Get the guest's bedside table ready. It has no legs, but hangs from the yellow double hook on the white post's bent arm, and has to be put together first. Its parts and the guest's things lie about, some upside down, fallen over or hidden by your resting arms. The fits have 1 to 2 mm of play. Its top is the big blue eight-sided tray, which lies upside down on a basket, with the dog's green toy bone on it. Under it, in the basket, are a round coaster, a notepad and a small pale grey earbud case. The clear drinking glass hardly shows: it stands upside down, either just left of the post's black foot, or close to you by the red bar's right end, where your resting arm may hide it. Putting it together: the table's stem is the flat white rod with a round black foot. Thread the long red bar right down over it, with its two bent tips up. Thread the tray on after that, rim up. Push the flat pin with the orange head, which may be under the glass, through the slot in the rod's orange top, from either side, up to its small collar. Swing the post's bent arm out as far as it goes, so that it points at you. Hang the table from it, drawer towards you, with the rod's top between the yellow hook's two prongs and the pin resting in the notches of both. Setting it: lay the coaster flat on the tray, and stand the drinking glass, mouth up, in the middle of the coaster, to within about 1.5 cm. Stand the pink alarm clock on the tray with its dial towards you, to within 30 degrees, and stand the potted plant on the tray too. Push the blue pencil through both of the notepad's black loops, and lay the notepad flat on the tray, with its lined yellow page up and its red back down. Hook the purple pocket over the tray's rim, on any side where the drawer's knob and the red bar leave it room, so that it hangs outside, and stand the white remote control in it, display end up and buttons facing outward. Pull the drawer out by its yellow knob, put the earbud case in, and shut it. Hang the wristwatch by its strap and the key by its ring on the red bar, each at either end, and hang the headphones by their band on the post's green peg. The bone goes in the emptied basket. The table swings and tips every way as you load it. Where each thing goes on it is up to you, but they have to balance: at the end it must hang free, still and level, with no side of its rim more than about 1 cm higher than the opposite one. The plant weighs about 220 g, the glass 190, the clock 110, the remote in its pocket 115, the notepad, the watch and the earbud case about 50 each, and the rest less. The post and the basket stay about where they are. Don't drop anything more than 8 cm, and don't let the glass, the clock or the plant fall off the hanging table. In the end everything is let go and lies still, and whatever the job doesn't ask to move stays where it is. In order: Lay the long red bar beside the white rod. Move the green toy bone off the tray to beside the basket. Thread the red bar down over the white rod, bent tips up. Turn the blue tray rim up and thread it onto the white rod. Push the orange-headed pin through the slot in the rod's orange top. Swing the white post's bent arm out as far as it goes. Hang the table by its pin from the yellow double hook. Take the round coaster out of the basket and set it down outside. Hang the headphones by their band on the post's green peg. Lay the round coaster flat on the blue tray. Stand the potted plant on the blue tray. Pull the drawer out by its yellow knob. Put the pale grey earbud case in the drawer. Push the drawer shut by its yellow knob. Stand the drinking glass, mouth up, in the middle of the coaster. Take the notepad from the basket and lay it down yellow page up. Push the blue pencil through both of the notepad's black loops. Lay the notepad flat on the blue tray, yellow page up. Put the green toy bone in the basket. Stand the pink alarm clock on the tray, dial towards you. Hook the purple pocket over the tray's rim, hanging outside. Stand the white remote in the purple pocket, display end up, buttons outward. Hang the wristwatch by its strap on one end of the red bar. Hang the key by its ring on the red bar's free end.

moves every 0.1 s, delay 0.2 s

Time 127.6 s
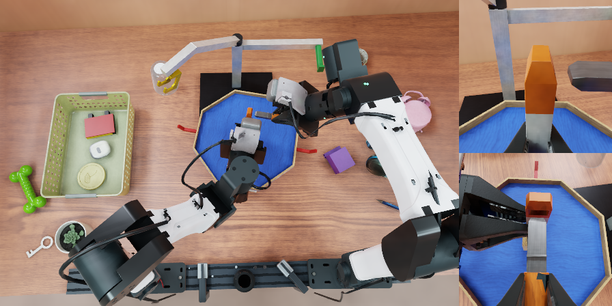C572 R526670323434573514519498598015 L512681328519516597598501481012

R503502502 L497499500
R503502502
R503501501
R502501501
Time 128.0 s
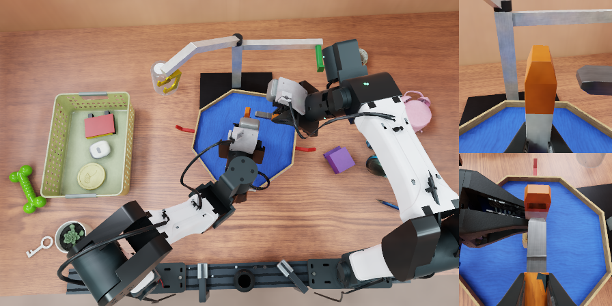C572 R526670323434574515520498598015 L511681328517515597598501482012

R502501501
hold
hold
hold
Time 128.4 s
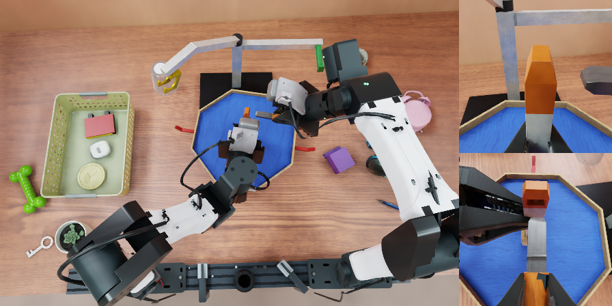C572 R527671323435574515520498598015 L511681328517516597598502482012

L503500500
L506500499
L509500499
L511500499
L514500499
L517501499
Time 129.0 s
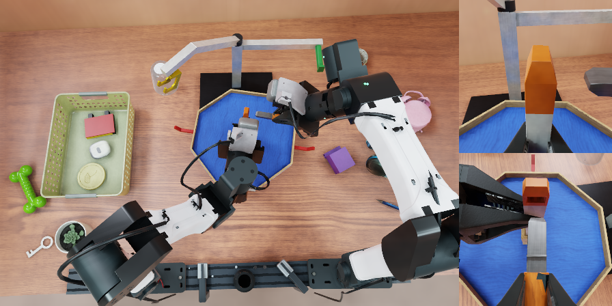C572 R527671323435574515520498598015 L511680328516515598599502484012

L518500500
L519500502
L518501503
L518502503
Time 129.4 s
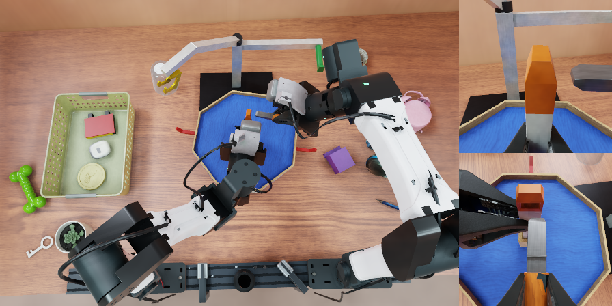C572 R527671323435574515520498598015 L512680326516515598599502484012

L519503502
L519503502
L520503502
L521503502
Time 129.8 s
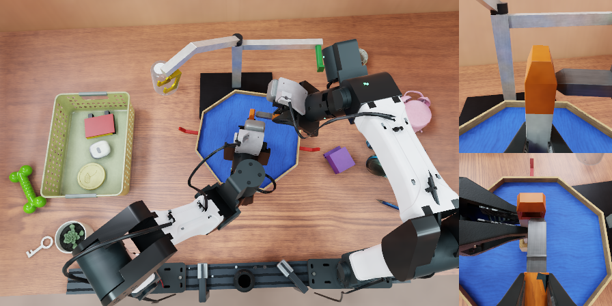C572 R527671323435574515520498598015 L514680326516514598599501484012

L523502501
L525502500
L527501499499504500490
L528501499499504500490
